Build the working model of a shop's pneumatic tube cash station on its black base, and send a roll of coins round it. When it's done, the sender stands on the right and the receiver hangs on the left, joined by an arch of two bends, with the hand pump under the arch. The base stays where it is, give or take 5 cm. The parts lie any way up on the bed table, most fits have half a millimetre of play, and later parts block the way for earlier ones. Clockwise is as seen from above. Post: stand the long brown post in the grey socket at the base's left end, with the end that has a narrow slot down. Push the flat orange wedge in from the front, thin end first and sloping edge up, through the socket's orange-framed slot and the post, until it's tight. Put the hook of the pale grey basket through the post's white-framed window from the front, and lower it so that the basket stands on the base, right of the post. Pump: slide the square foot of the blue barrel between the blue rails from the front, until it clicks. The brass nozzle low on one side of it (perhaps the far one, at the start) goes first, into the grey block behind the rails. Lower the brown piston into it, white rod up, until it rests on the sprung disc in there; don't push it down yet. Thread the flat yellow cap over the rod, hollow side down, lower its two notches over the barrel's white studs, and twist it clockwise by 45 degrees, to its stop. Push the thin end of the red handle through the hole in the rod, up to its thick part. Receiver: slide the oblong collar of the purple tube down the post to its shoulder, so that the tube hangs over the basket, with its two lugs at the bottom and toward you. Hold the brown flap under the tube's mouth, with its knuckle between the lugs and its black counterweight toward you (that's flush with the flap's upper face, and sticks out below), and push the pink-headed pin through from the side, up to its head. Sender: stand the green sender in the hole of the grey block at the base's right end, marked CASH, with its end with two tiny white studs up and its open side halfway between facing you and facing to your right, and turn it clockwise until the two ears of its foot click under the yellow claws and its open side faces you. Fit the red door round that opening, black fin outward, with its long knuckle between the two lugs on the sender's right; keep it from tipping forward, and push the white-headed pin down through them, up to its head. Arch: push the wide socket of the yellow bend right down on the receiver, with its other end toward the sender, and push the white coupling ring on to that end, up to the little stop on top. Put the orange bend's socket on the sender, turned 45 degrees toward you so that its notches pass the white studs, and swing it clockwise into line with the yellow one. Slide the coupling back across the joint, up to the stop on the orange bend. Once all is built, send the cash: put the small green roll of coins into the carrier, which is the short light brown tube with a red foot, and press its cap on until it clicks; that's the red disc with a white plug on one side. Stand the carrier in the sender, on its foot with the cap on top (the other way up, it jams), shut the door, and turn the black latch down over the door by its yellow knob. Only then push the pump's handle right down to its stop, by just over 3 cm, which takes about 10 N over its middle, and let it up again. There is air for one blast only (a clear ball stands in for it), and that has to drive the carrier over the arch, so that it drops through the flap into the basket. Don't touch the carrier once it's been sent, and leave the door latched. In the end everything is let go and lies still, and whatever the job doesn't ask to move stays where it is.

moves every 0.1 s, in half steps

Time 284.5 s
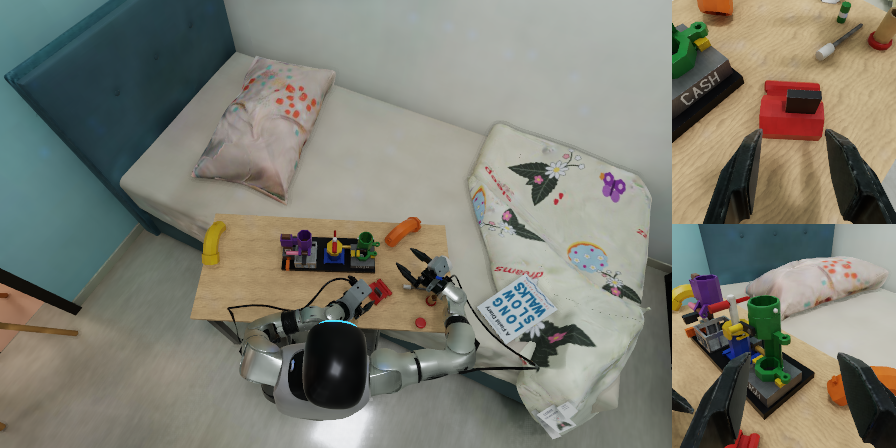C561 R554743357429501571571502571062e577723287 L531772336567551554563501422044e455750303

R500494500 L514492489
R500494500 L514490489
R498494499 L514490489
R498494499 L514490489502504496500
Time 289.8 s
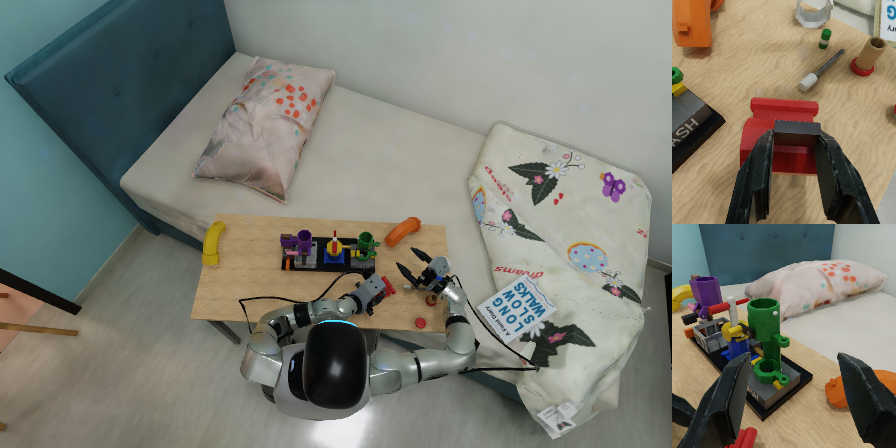C561 R554743357429500571571501571062e577723287 L541766338573548549556501417027e462747308

L500388451514538489490
L484382447516546486490
L436398472517536479490
L403414492512526475490
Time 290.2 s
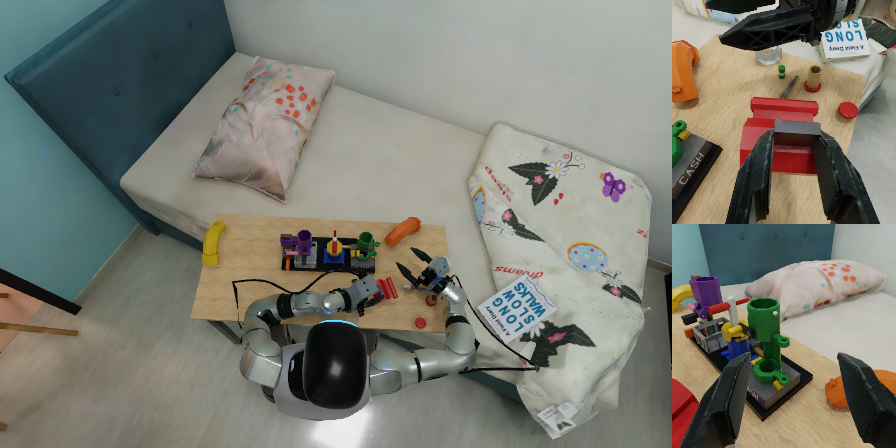C561 R554743357429500571571501571062e577723287 L535748332586538535535505407027e452740312

R509512491490498479466 L380426512512514472490
R521526481479494461466 L380424516512512470490
R518548478465486436480 L377430523512508470490
R513564479454484421500 L373430531514504471490
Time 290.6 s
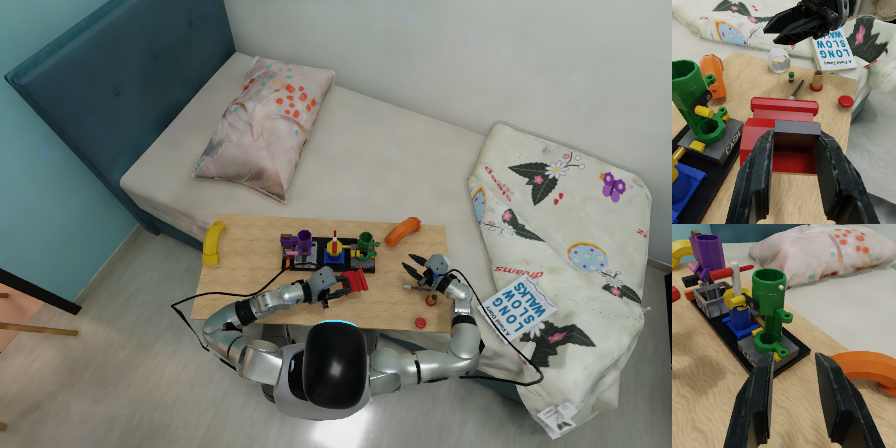C561 R556746355428526564565491576029e578719285 L512739334592524530531503405027e430734300

R514572480451484411500 L369434538514500471490
R516578477450484408500 L364438544515498474490e460476424
R517574479453484407500 L361446547514494476490e475486438
R517570479453482407500 L356452551513490478490
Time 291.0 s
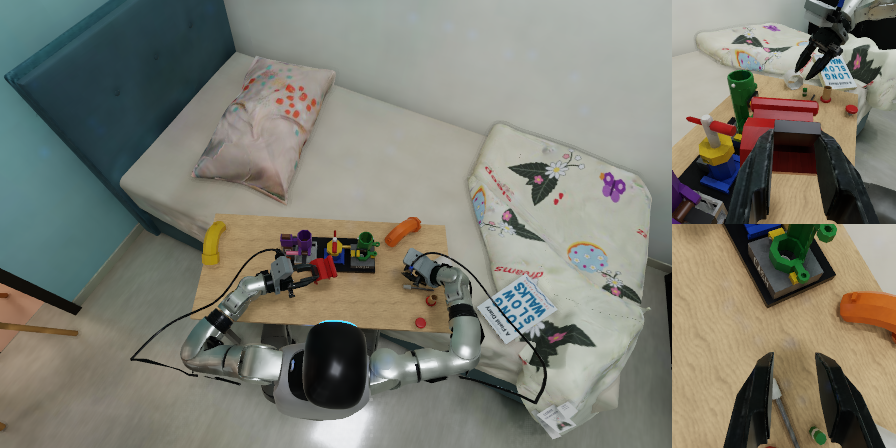C561 R557757352450576542546483587029e577715288 L489732340594508532532503405027e422730287

R518564482455484406500e483508556 L352464554512484481490
R521562481455484406500e475512568 L349474556509480482490
R522548491461486407500 L360508566504468488490
R522538496466484407500 L369538573499458493490
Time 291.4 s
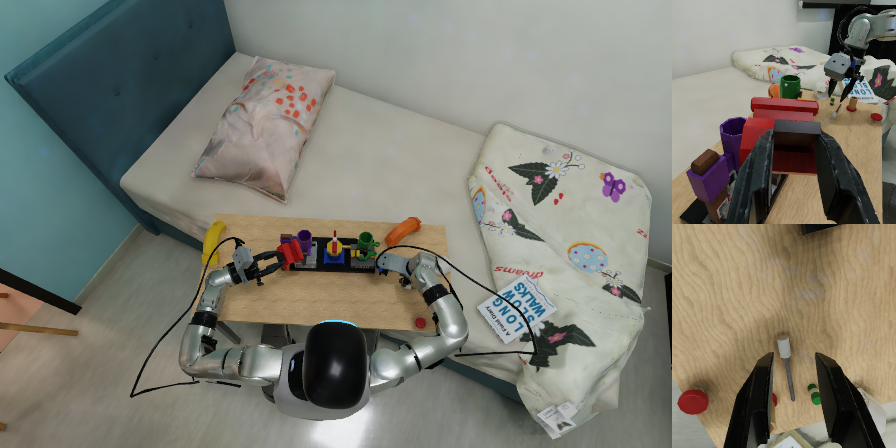C561 R557768349495599513524489597029e571717301 L466731350590497543544502410027e422731285

R523544489465486413500 L394556570496458500490
R522540491469488420500 L411560563496462504490
R516526499478492436500 L434552547496472504490
R510516507487496449500 L447542534497478505490
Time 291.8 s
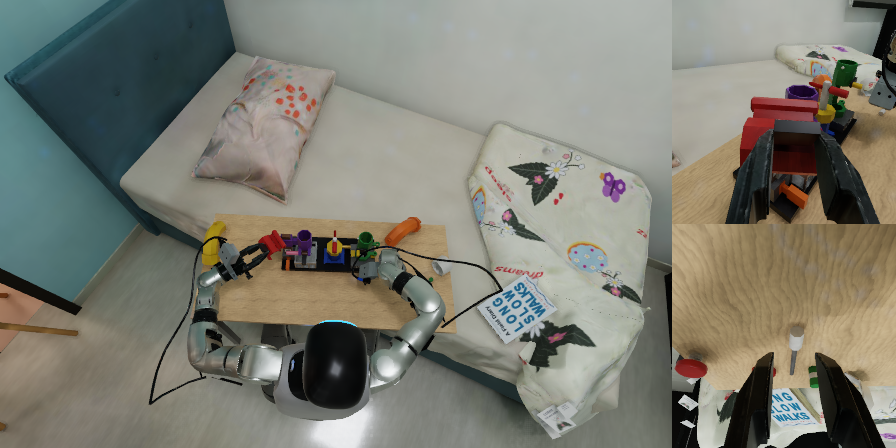C561 R556775347536593496510501600029e560718313 L454740360580498560560500420027e424735288

R511504510495500469500 L464524518497486505490
R511496510501502485500e480488513 L479510507498492504490
R513492506504502493500e494486504 L486500502
R505496503 L487498503
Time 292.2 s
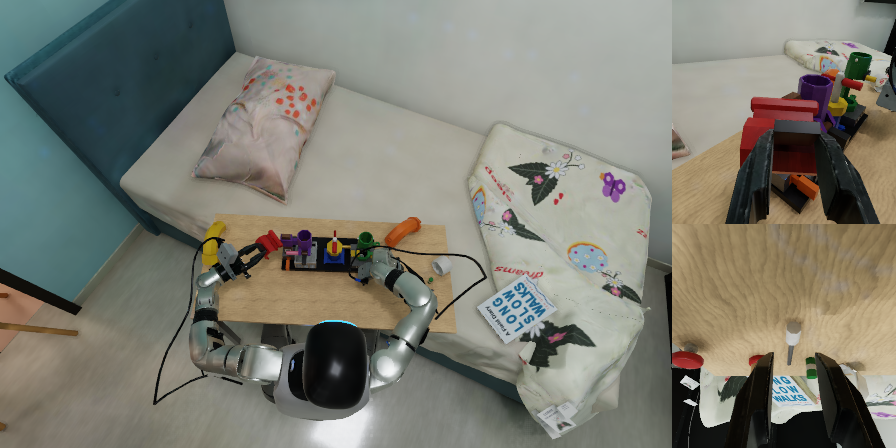C561 R557776348545589494509501600029e556718316 L452743362578499562562499422027e425736289

R504498502 L487498503
R503496504 L487498503
R503496504 L488498501
R503496504 L488496501
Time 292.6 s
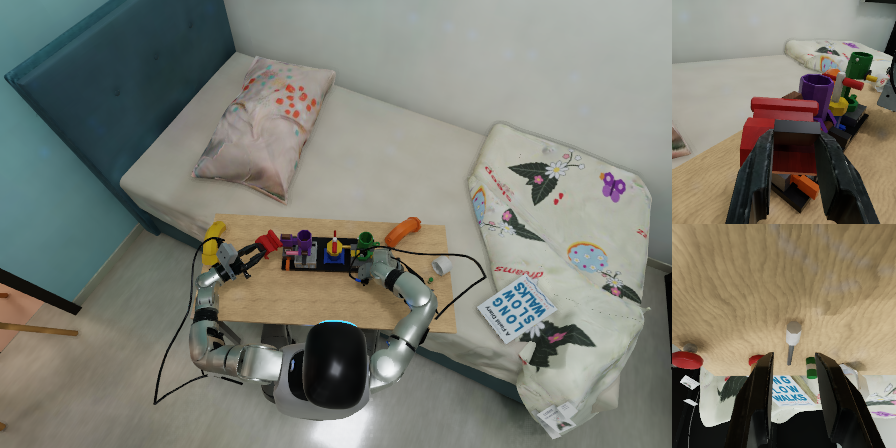C561 R558776348545589495509501600029e556718316 L452743362578500562562499422027e425736289

R503496504 L488496501
R503496504 L488496501
R501494503 L488496501
R501496503 L488496501
L488496501
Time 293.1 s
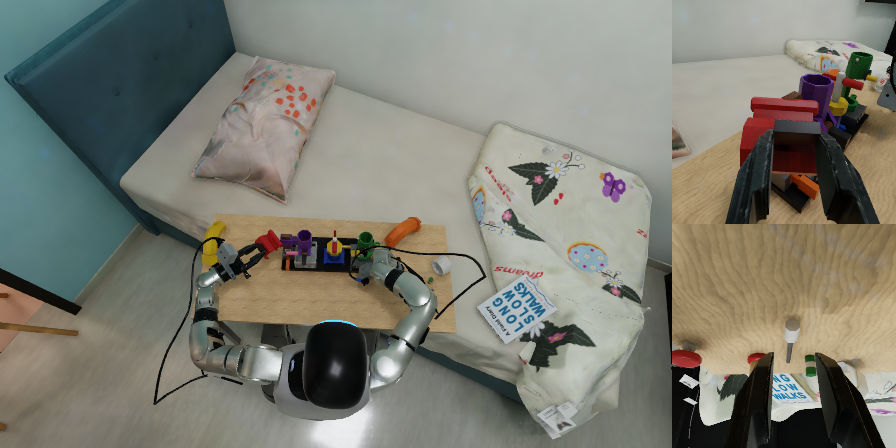C561 R558775348546589495510501600029e556718316 L452743362578500562562499422027e425736289

L488496501
L490496502
L493498501
L493500501
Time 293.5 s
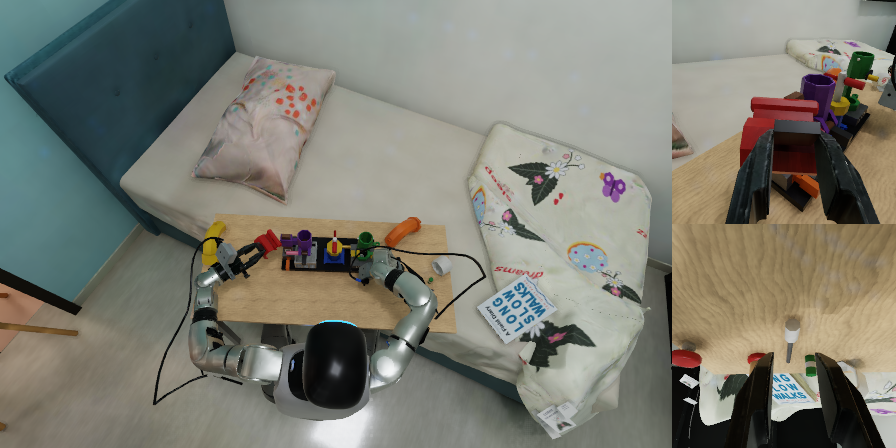C561 R558775348546589495510501600029e556718316 L451742362578500563563500422027e425736289

L496500500
R509514500 L496500500
R518530500501502498500 L496498500
R521538497
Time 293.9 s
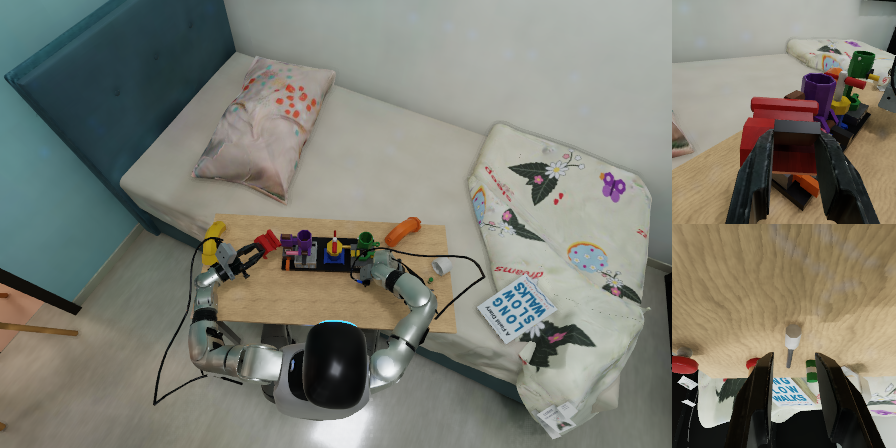C561 R560779348546588495510501600029e556720316 L451743362578500563563500422027e425736289

R521534499
R518532500 L497498501
R518530500
R513518502500502500470e500504500
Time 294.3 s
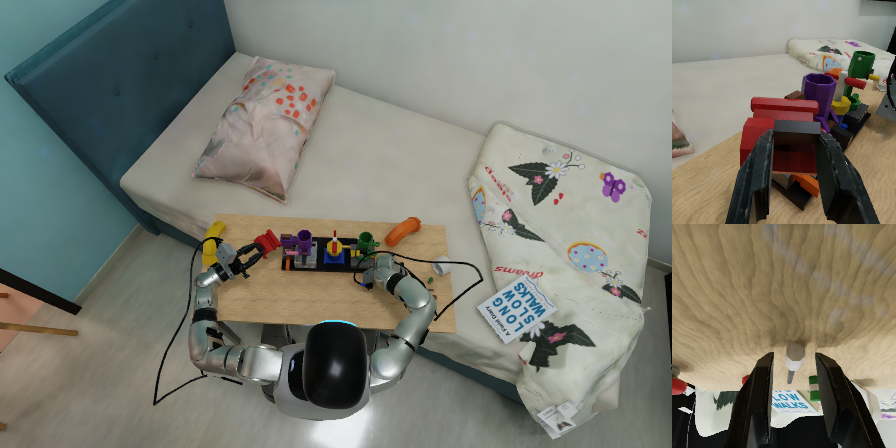C561 R562784348547588495510500600022e557723316 L451743362578500563563500422027e425736289

R506508501500502500470e497496501
R506504496500502500485
R504504496499500502488
R504504497497500501488
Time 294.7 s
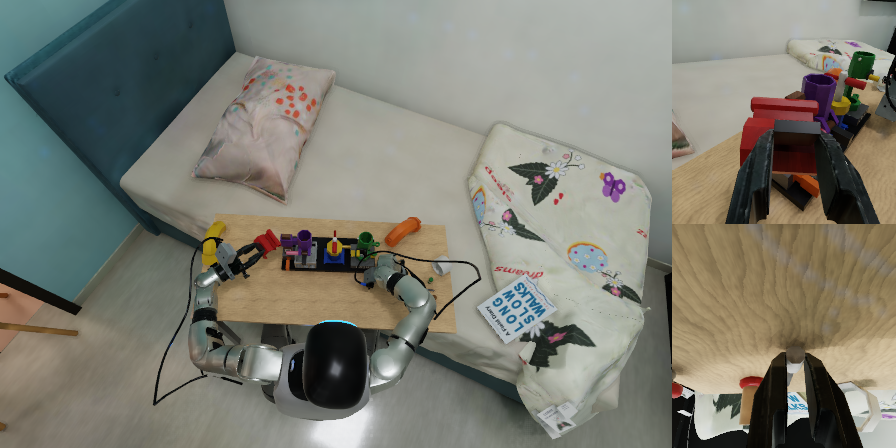C561 R563784348546589496510499599012e556722316 L451742362578500563563500422027e425736289

R504504497498500499488
R504502497
R502502496
R502504496
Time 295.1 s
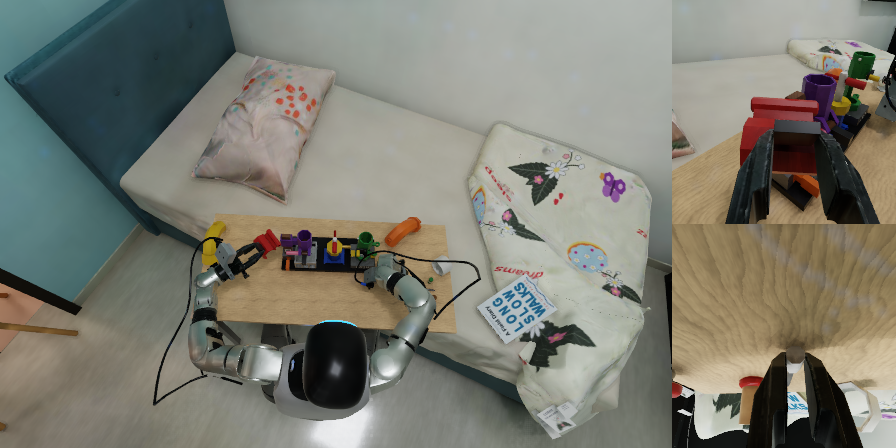C561 R563784348546588496510499599012e556722316 L451742362578500563563500422027e425735288

R502504496
R502504496
R502502496
R502502496
R502504496
R502502496
R502502496
R502504496
R502502496
R502502496
R501478498 L484484483503502504490
R500452500500500500490 L469468464503504508490
R502420501510502512490 L484452434521510524490
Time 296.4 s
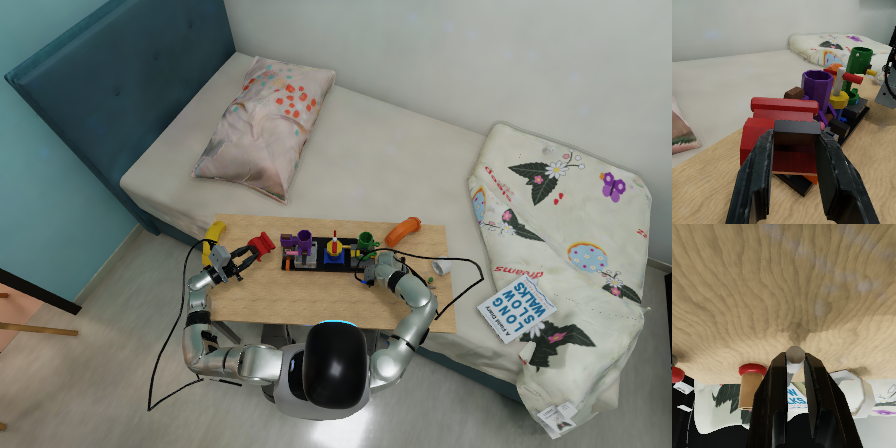C561 R563778349546589497510498599012e558718315 L446740358578503563563504422027e423733285

R503404499517504520490 L510444413540516540490
R491386509530506544490 L568464418566522551490
R476376521539506564490 L614486434581526556490
R465376534544504582490 L637510450581524552490
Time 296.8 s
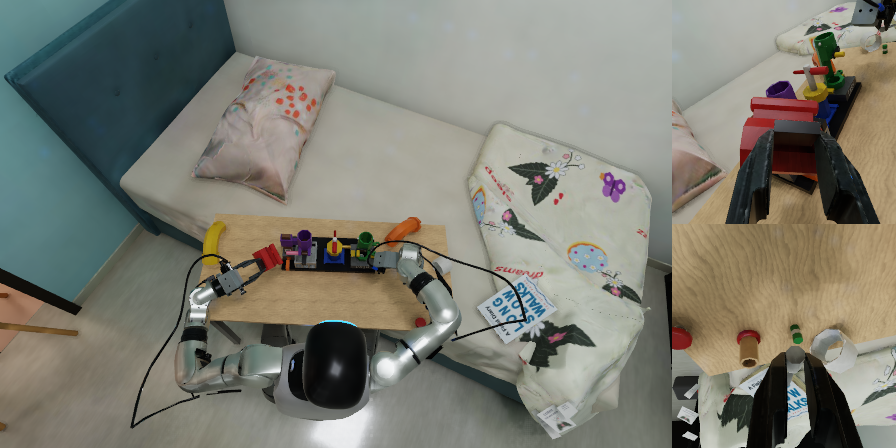C561 R564758351521597513521483596012e567709305 L457735345583505556547548426027e422732275

R454380542545500589490 L639528458574520548490
R452382552544500596490 L637540468566518542490
R452380556545500598490 L635546476564516538490
R452382556544502600490 L631552483560514537490
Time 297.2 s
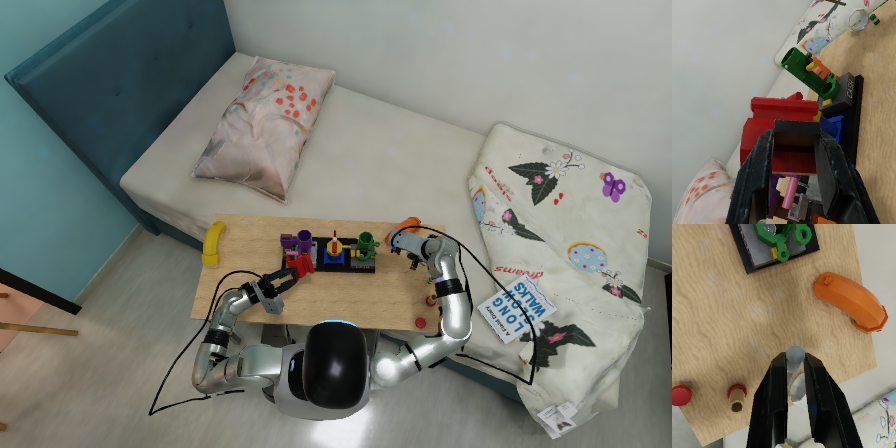C561 R557740359469588536536476590012e571708299 L480741341587503550525583451027e428742276

R454386555543502602490 L631556487556512535490
R454394555539504602490 L632560495554510531490
R454398557536504603490 L635564498551508528490
R458436553522504585490 L631568507545506522490
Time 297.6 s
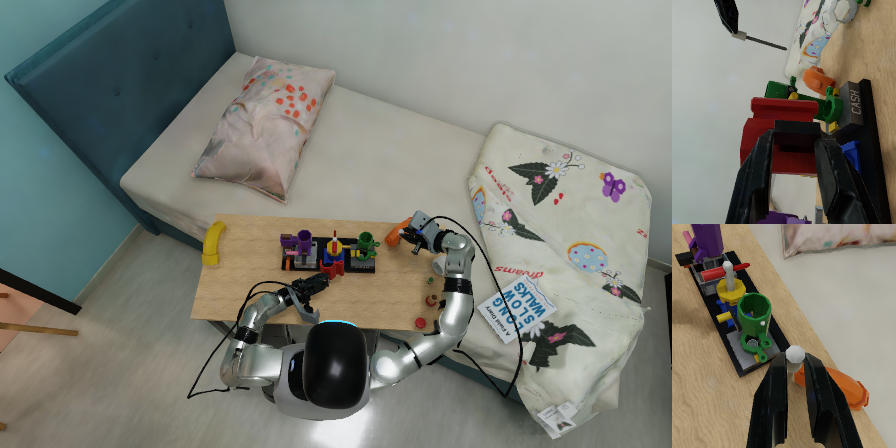C561 R549726369430549552552485584012e570712302 L503750341588501547509598481027e441752281

R463470547510504570490 L623570512539504520490
R476504530502502541490 L601562517529502514490
R487518518498502521490 L581554516521502508490
R496510507500500509490 L557536511511502501490
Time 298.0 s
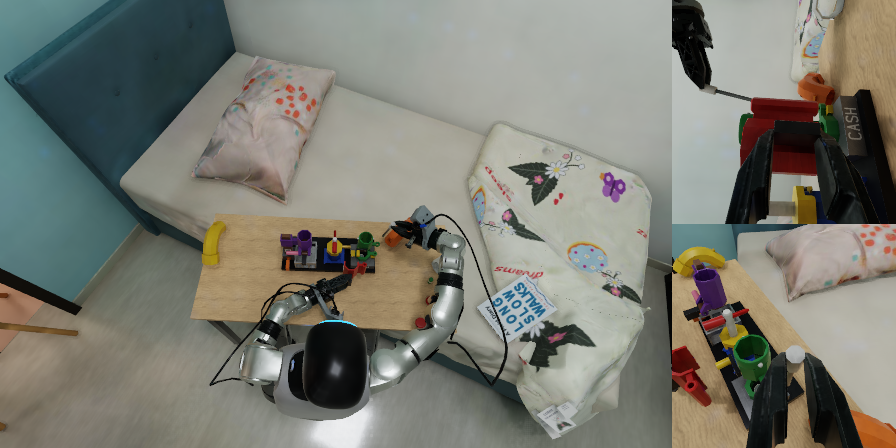C561 R544728374422532553555498583012e567717307 L518760346588501547501600498027e451755287

R496500503 L545524504507502499490
R500492500 L537514503
R498492499 L537508503504504497490
R498492499 L537508503504504497490
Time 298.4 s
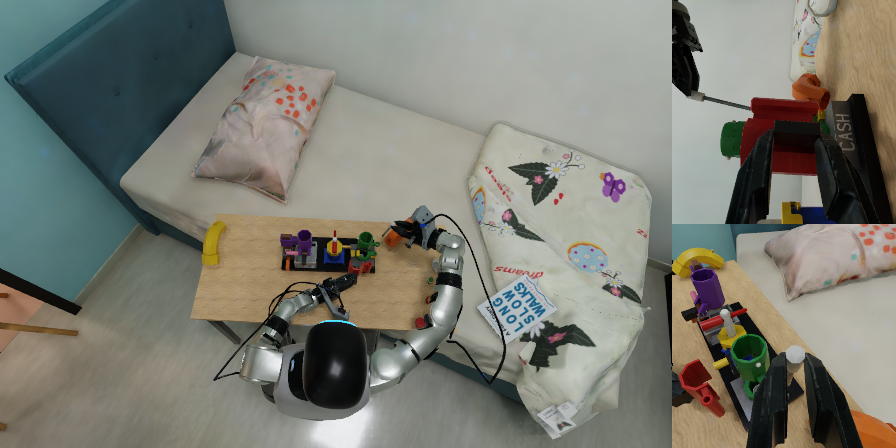C561 R545728375422532553556499583012e567717307 L522764348588500548500600500027e455755291

R496492500 L538508501504504497490
R496492500 L538508501504504497490
R496492498 L536506500504504497490
R496492498 L531502504504504497490
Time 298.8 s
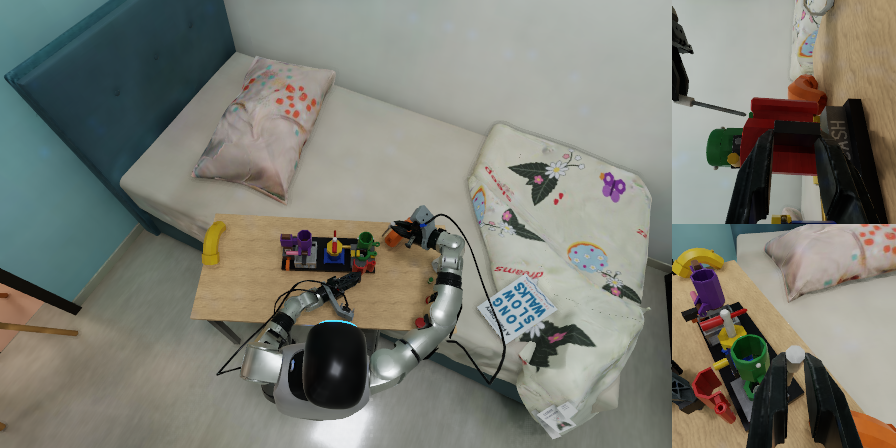C561 R544729375422532553556499583012e567717307 L525766350588500548500600500027e458755294

R496492498 L527498509504504497490
R498492499 L523494512504504497490
R498492499 L521492513502504496490
R500492500 L518490504502504496490
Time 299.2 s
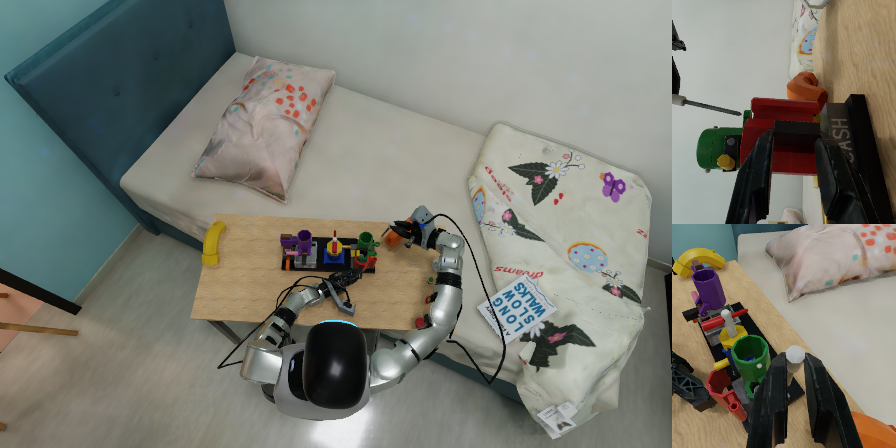C561 R544729375421532553555499583012e567717307 L526767354588500548499600501027e459754297

R498492499 L517490497502504496490
R498492499 L518488491503504495490
R498492499 L518488491503504495490
R499492497 L520486492503504495490
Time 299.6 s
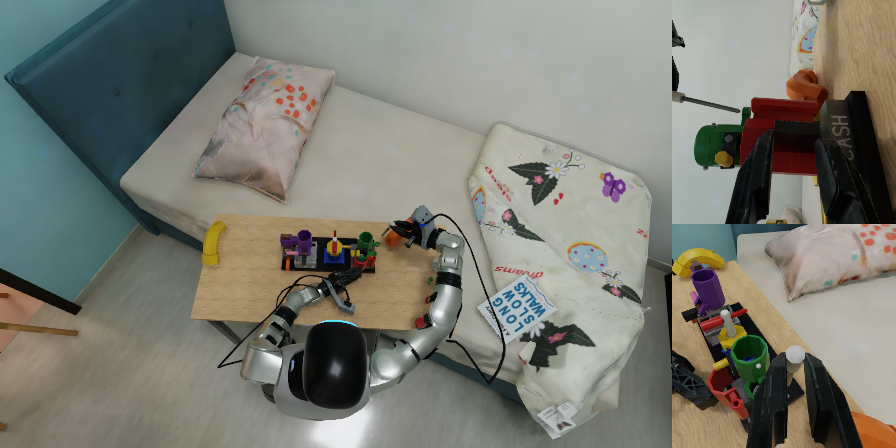C561 R544729375421532553556499583012e567717307 L525767355587500549500600501027e459753298

R499492497 L521486490502506496490
R499492497 L521486490502506496490
R498492499 L520486492502506496490
R499492497 L518486491504504497490
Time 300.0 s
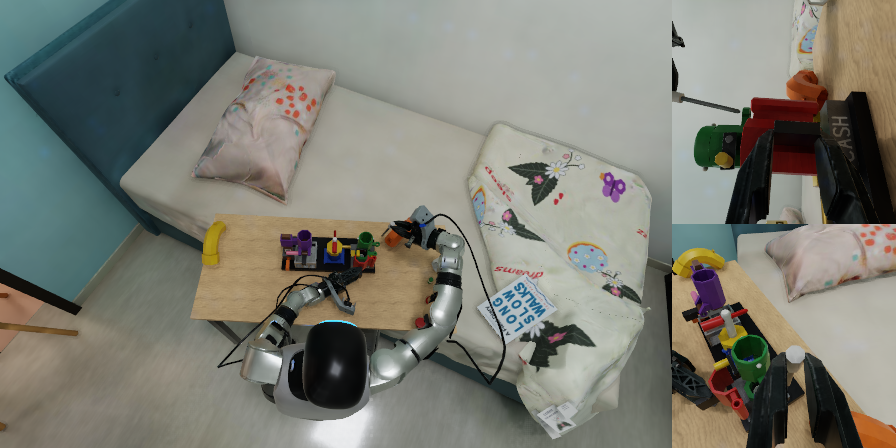C561 R544729375421532553555499583012e567717307 L526767355587500549500600501027e459753298

R501492498 L518488491504504497490
R498492499 L518488491504504497490
R498492499 L519488489502506496490
R498492499 L519488489502506496490
R498492499 L522486496503504495490
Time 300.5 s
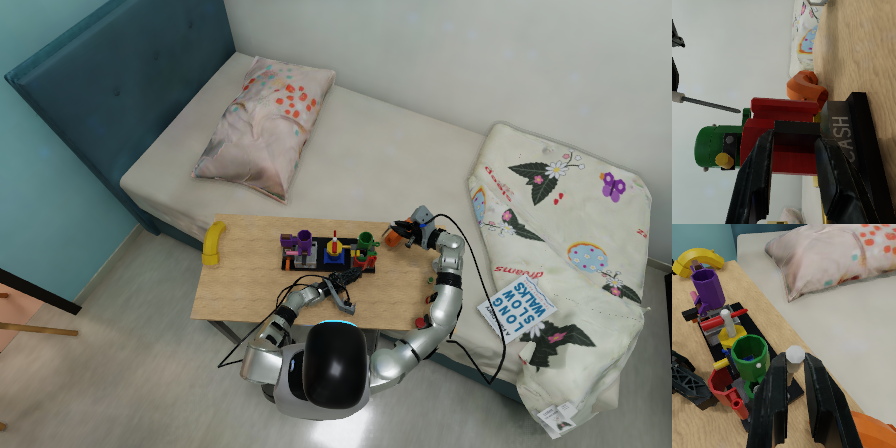C561 R544728375421532553556499583012e567717307 L526767355587500548500600501027e459753298

R498492499 L528484503504504491490
R498492499 L531482504504504488490
R498494499 L531484504503504490490
R498494499 L526486497502504492490
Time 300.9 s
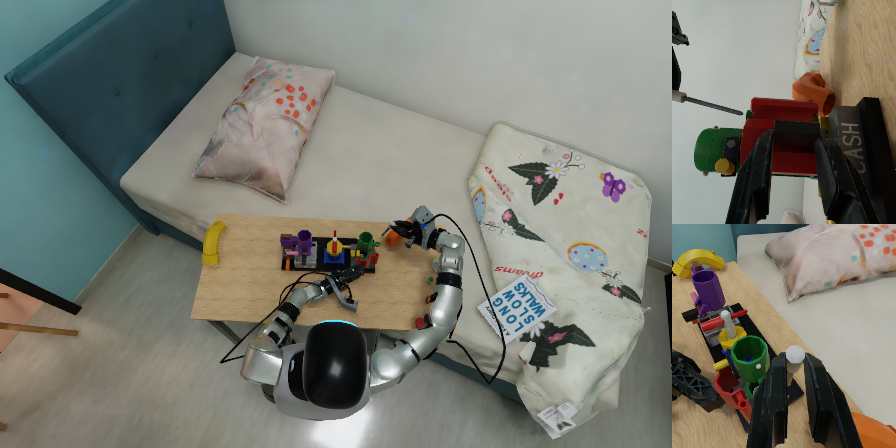C561 R544728375421531553556499583012e567717307 L528766357588496548504600501027e461752300

R498494499 L521488495503504495490
R498494499 L520488492502504496490
R498494499 L520486492504504497490
R498494499 L520486492504504497490
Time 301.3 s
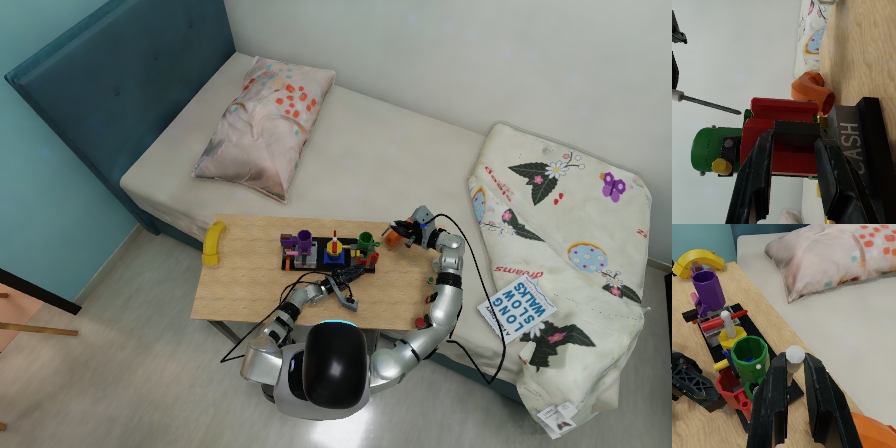C561 R544728375421531553556499583012e567717307 L528766357587496549504600501027e462752301

R498494499 L520484492504504496490
R498494499 L521484490504506496490
R498494499 L521486490504506497490
R498494499 L521486490502506496490
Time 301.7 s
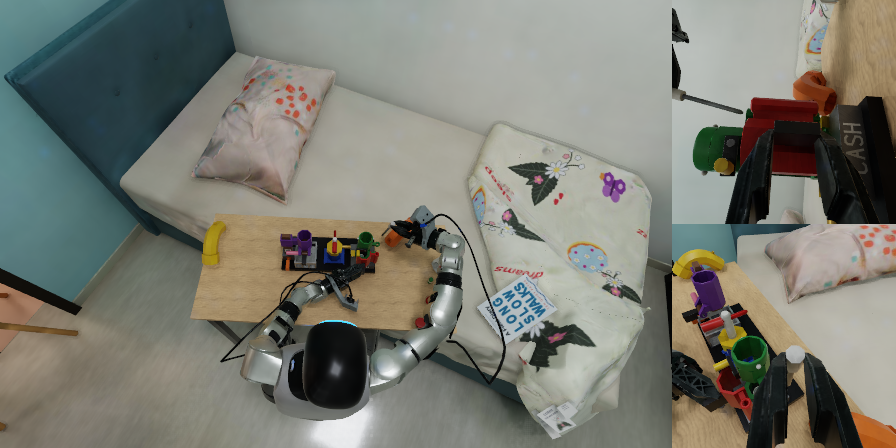C561 R544728375421531553556499583012e567717307 L528766357587496549504600501027e462752301

R498494499 L521488490502504496490
R498494499 L519486489504504497490
R498494499 L519486489504504497490
R498494499 L519486489504506497490
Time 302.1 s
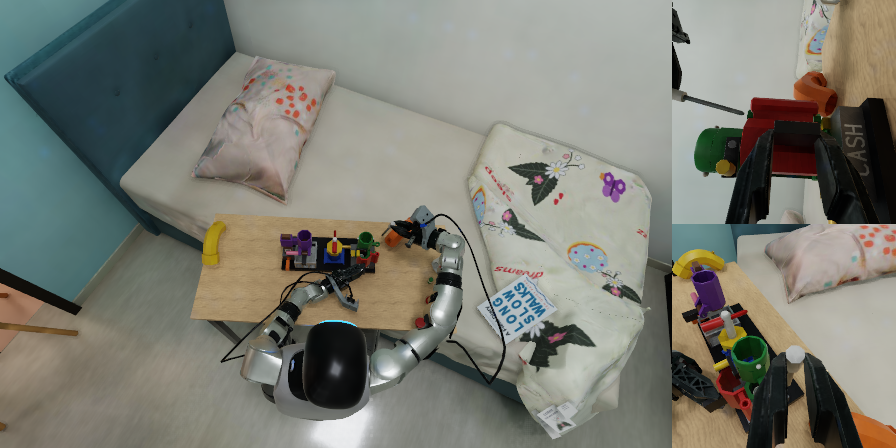C561 R544728375421531553556499583012e567717307 L528766357587495549505600501027e462752301

R498494499 L518490491502506496490
R498494499 L519490489502506496490
R498496499 L519490489502504496490
R498496499 L519486489504504497490
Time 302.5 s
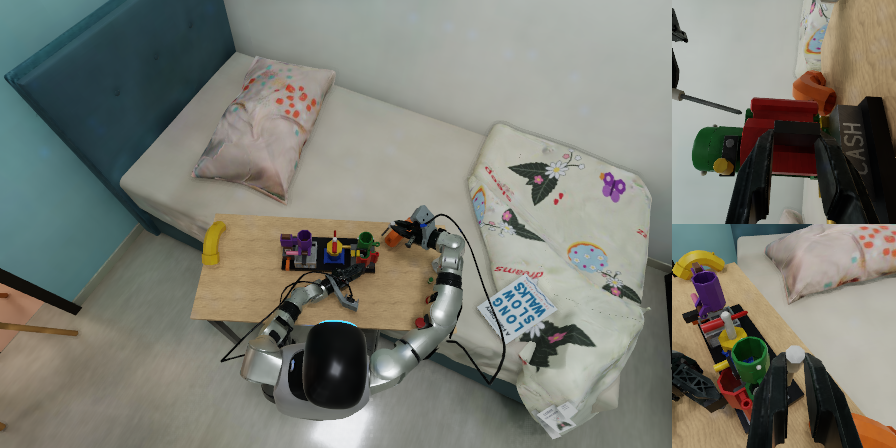C561 R544728375421531553556499583012e567717307 L528766357587496549505600501027e462752301

R498496499 L519488489504504497490
L519488489504506497490
L519490489502506496490
L519490489502506496490
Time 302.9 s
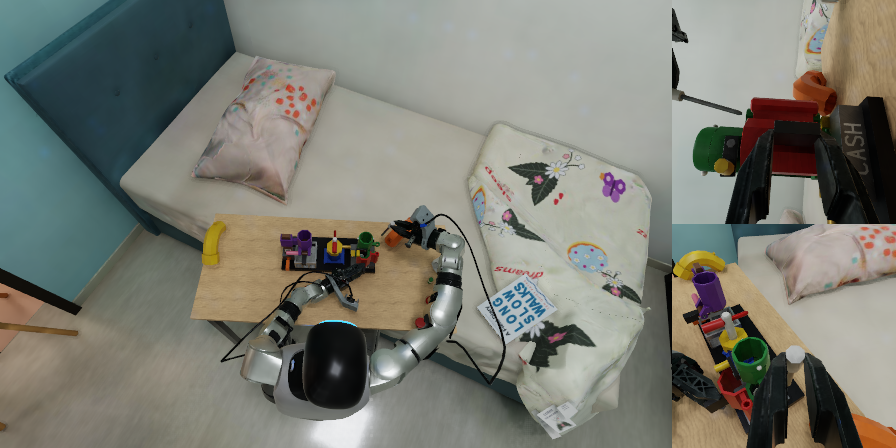C561 R544728375421531553555499583012e567717307 L528766357587496549505600501027e462752301

L519488489504504497490
L519486489504506497490
L519486489504506497490
L520488487504506497490
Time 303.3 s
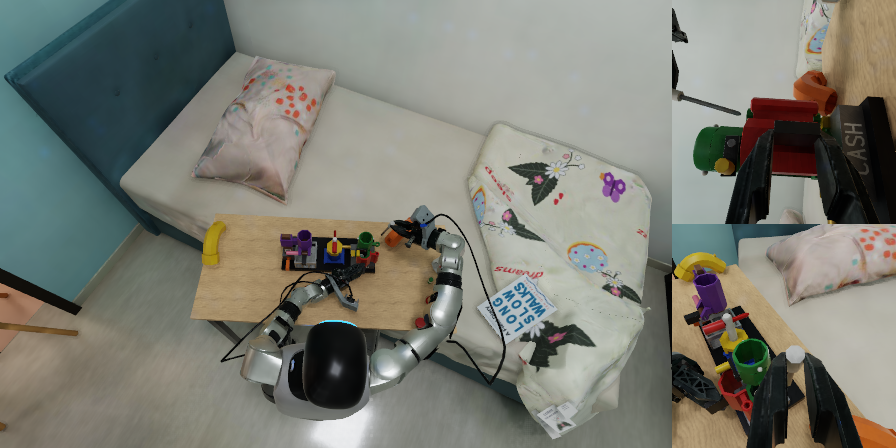C561 R544727375421530553555499583012e567717307 L528766357587495549505600501027e462752301

L521488488504506497490
L521486488504506497490
L521488488504506497490
L520488487504506497490
L519488489504506497490
L519486489504506497490
L519486489504506497490
L521486490504506497490
L521486488504506497490
L519488489504506497490
L519488489504504497490
L519488489504504497490
L519488489504504497490
L520490487503506499490
L519490489503506499490
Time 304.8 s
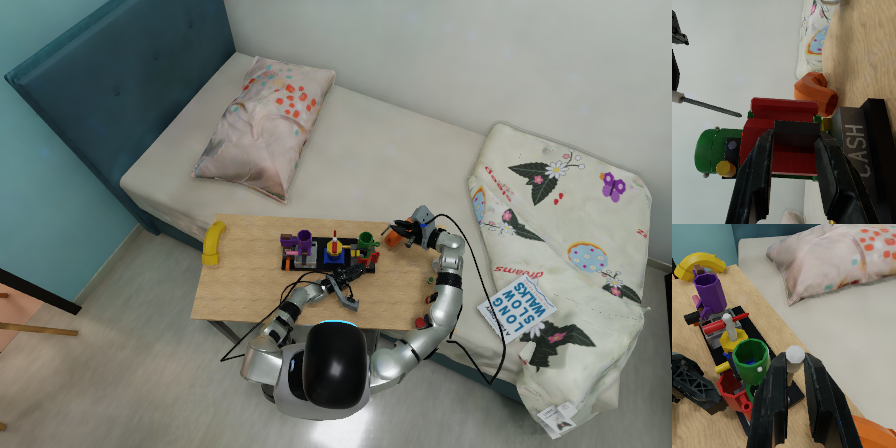C561 R544727375421530553555498583012e567717307 L528766357587495548504600501027e462752301

L520490487504506497490
L519488489502506496490
L519488489504504497490
L519488489504504497490
